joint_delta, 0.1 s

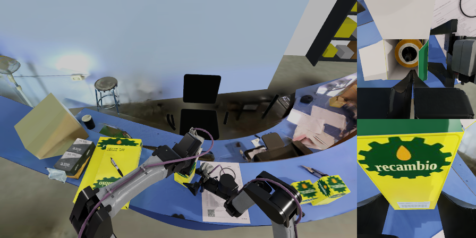R joints 40 119 34 79 -21 -2, 314 27 45, 49 87 -10, 87 -49 -1, 74. L joints -43 95 83 -45 -8 -11, 303 49 163, 49 -27 -83, -49 -87 -1, 0. Camera -63 73 885, 66 2 -75, 4 -100 1

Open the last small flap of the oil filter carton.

R500500500500500500460 L475510531484487474500
